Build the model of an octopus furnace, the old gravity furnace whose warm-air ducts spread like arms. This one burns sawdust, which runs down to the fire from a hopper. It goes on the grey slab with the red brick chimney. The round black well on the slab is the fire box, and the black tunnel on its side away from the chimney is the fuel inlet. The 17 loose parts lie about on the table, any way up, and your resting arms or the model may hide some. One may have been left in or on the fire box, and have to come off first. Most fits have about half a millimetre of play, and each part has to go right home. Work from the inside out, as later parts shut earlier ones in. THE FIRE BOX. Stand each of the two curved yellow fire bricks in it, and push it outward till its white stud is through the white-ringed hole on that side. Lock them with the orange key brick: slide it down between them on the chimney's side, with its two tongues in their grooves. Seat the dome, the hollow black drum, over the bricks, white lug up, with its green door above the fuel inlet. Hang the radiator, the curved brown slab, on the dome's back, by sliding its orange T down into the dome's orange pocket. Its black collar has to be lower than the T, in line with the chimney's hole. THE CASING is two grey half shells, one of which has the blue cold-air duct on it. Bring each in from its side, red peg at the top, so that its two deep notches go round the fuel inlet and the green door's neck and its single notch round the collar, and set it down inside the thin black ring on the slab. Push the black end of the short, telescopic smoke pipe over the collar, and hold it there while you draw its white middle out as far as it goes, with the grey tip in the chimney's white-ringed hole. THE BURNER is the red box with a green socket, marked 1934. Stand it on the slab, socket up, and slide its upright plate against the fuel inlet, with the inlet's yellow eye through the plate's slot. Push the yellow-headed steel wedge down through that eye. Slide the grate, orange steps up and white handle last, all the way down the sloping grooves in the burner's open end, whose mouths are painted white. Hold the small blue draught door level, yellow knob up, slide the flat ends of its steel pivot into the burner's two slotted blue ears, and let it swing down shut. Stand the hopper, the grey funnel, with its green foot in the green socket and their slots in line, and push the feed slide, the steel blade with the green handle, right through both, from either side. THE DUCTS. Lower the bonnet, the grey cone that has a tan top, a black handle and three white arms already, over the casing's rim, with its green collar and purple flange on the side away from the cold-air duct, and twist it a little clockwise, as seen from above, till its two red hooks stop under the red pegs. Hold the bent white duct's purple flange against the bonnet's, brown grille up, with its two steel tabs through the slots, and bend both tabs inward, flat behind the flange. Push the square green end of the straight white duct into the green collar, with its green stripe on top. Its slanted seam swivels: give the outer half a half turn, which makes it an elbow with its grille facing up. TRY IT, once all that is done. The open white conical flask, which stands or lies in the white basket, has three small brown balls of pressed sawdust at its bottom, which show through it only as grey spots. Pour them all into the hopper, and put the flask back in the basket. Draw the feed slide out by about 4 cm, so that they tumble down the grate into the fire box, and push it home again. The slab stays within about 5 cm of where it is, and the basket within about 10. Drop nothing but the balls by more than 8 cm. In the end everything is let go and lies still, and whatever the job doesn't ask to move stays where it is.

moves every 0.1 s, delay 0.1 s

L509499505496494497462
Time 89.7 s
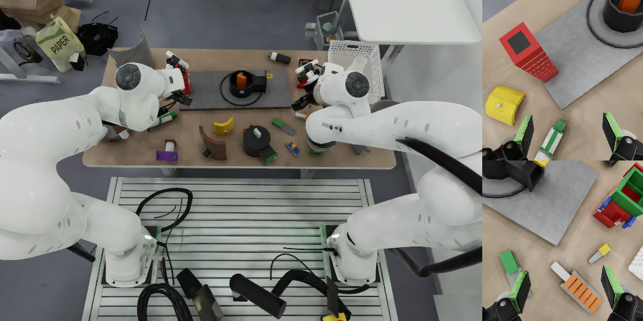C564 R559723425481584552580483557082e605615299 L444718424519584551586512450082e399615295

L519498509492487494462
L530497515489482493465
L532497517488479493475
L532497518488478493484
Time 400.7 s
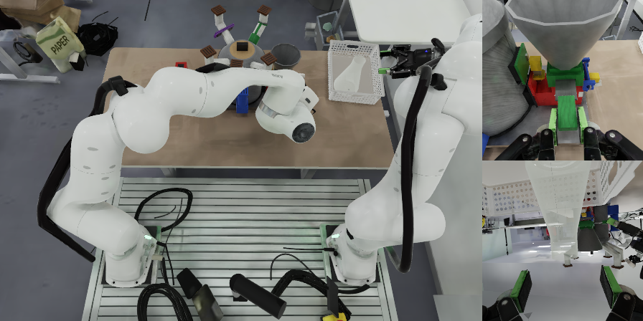C564 R628708455409536523475499403080e620638356 L542726436497551586600499504023e439644350

L500501509
L500501509
L500501509
L500500510
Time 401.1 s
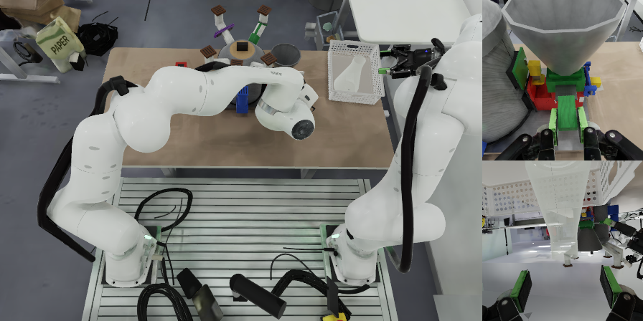C564 R628708455409536523475499403080e620638356 L542726439497551586600499504023e439645351

L500500510
L500501509
L500501509
L500501509
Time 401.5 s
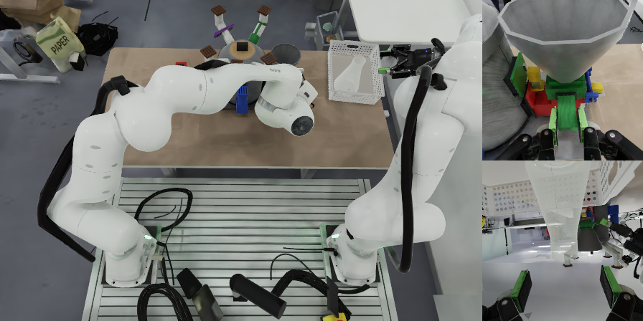C564 R628708455409536523475499403080e620638356 L542726442497551586600499504023e439646352

L500501510
L500501507
L500501504
L500500500
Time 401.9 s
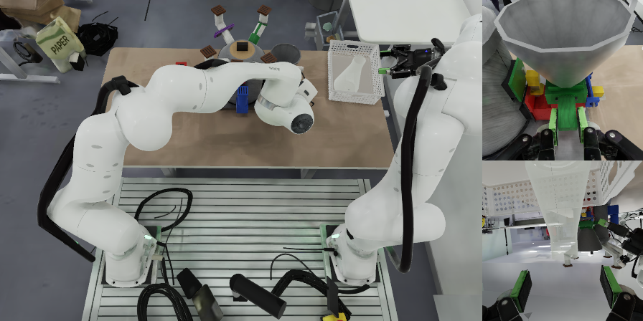C564 R628708455409536523475499403080e620638356 L542726444497551586600499504023e439646352

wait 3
L500500500500500500524
L500500501500500500524
L500500500500500500524
L500500500500500500516
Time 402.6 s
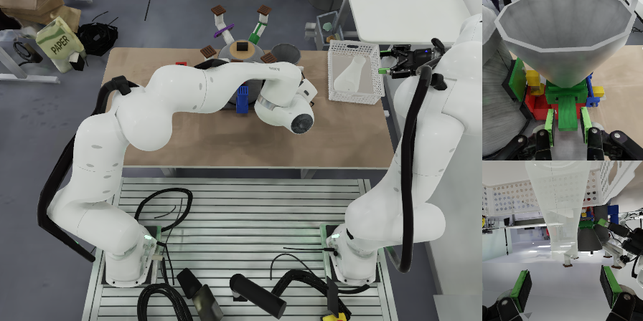C564 R628708455409536523475499403080e620638356 L542726444497551586600499504035e439646352

L501494490500500500507
L501489481
L499481468
L498479462
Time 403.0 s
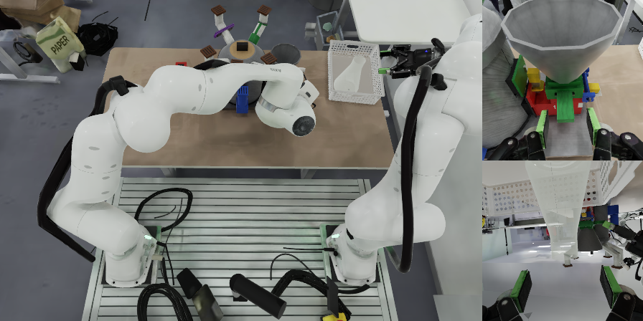C564 R628708455409536523475499403080e620638356 L543722439497551586600499504047e439644350

L498481465
L498484471
L498494486
L499500496
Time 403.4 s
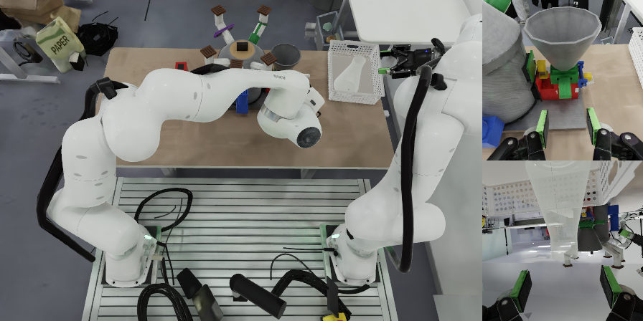C564 R628708455409536523475499403080e620638356 L543715426497550586600499504047e437637343

L500503501
hold
hold
hold
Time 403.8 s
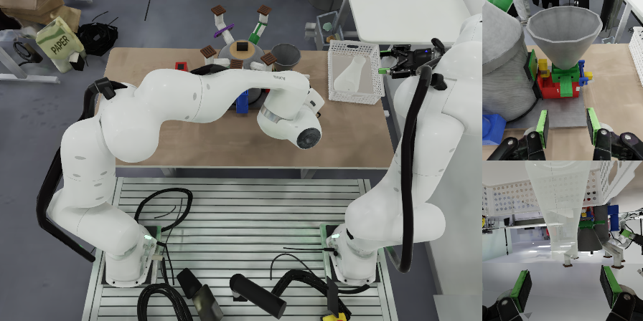C564 R628708455409536523475499403080e620638356 L543715425497550586600499504047e437636342

hold
hold
hold
hold
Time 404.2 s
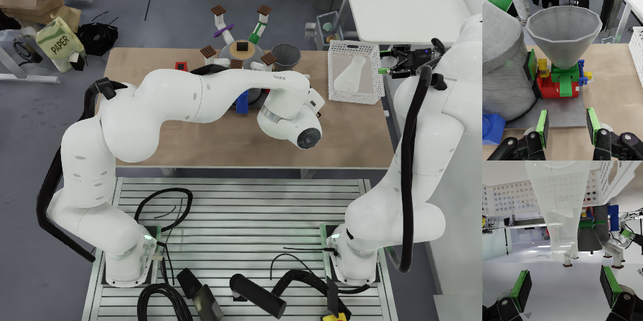C564 R628708455409536523475499403080e620638356 L543715425497551586600499504047e437636342

hold
hold
hold
hold
